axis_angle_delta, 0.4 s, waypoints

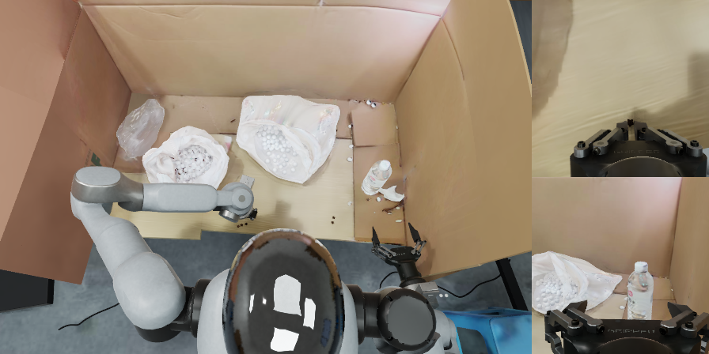R 256 -322 244, 95 15 -28, 15 -99 0, 102. L 334 106 11, 14 -5 -99, -31 -95 0, 9. Camera -22 17 1274, 37 2 -93, 4 -100 0

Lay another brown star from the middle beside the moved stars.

right position: 0.0 0.0 0.0; rotation: 0.20 0.00 -0.98 0.1
left position: -0.5 -2.1 3.3; rotation: -0.10 -0.28 -0.95 2.9; gripper: 0.2
